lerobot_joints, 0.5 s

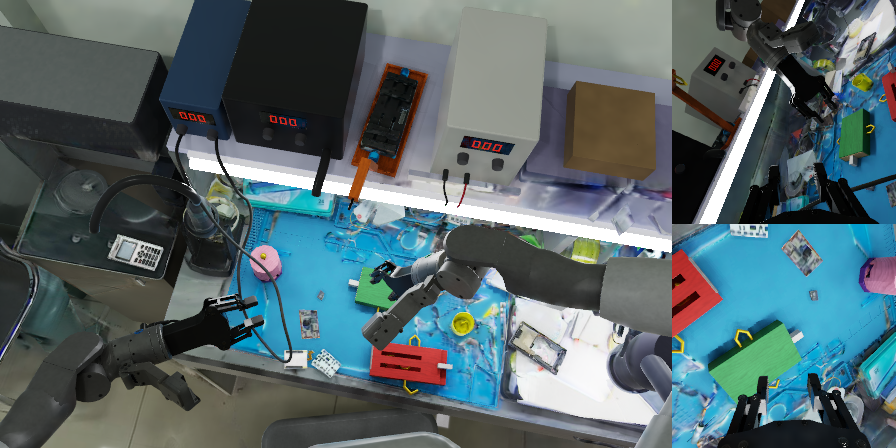R joints 95 44 -118 -108 8 11 40, 388 -67 176, 16 36 -92, 64 67 38, 38. L joints -63 79 106 -100 7 -55 16, 340 155 274, 26 -96 -4, -59 -12 -80, 33. Camera 127 42 1163, 37 -3 -93, -8 -100 0
{"right_j1.pos": 94.8, "right_j2.pos": 43.8, "right_j3.pos": -118.3, "right_j4.pos": -107.8, "right_j5.pos": 8.1, "right_j6.pos": 11.5, "right_j7.pos": 39.7, "right_grip.pos": 52, "left_j1.pos": -63.3, "left_j2.pos": 78.9, "left_j3.pos": 106.5, "left_j4.pos": -100.2, "left_j5.pos": 6.7, "left_j6.pos": -55.2, "left_j7.pos": 16.2, "left_grip.pos": 45}

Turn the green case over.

{"right_j1.pos": 92.5, "right_j2.pos": 20.5, "right_j3.pos": -124.3, "right_j4.pos": -92.1, "right_j5.pos": 0.8, "right_j6.pos": 0.9, "right_j7.pos": 54.6, "right_grip.pos": 52, "left_j1.pos": -63.3, "left_j2.pos": 78.9, "left_j3.pos": 106.5, "left_j4.pos": -100.2, "left_j5.pos": 6.7, "left_j6.pos": -55.2, "left_j7.pos": 16.2, "left_grip.pos": 47}
